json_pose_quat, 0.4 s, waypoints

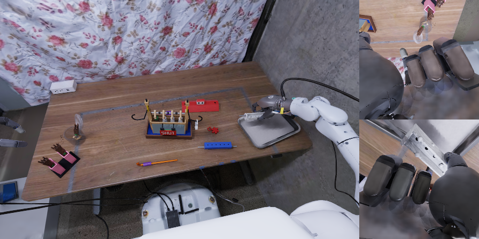R 504 -466 113, 1 1 -100, -100 9 -1, 27, tips -45 -137 236, -46 -176 241, -20 -140 138, -1 -141 133, 16 -150 128. L 360 444 424, -8 -37 -93, 81 52 -27, 60, tips -91 129 214, -93 203 219, -43 153 124, -25 150 119, -9 162 112. Camera 41 38 878, 56 -10 -83, -18 -98 0
{"right": {"position": [0.504, -0.466, 0.113], "rotation": [0.005, -0.675, 0.738, 0.001], "gripper": 0.027, "thumb": [-0.045, -0.137, 0.236], "index": [-0.046, -0.176, 0.241], "middle": [-0.020, -0.140, 0.138], "ring": [-0.001, -0.141, 0.133], "little": [0.016, -0.150, 0.128]}, "left": {"position": [0.360, 0.444, 0.424], "rotation": [0.050, 0.455, 0.870, -0.184], "gripper": 0.060, "thumb": [-0.091, 0.129, 0.214], "index": [-0.093, 0.203, 0.219], "middle": [-0.043, 0.153, 0.124], "ring": [-0.025, 0.150, 0.119], "little": [-0.009, 0.162, 0.112]}}

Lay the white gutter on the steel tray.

{"right": {"position": [0.514, -0.516, 0.070], "rotation": [-0.002, -0.682, 0.732, 0.000], "gripper": 0.000, "index": [-0.045, -0.176, 0.240]}, "left": {"rotation": [0.049, 0.455, 0.870, -0.184], "gripper": 0.059, "thumb": [-0.091, 0.128, 0.214], "index": [-0.094, 0.204, 0.219]}}
